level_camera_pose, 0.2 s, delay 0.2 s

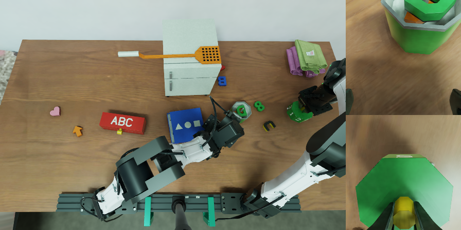R 539 703 287, 18 98 2, 32 -4 -95, 16. L 220 754 229, 42 71 57, 78 4 -62, 90. Camera 794, 1 94 34, 100 -1 0
R635676322518598502532496405016 L555689307542571557578504438090

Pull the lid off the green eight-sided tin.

R638685324518598504528499404001 L559678306548565559577501437090
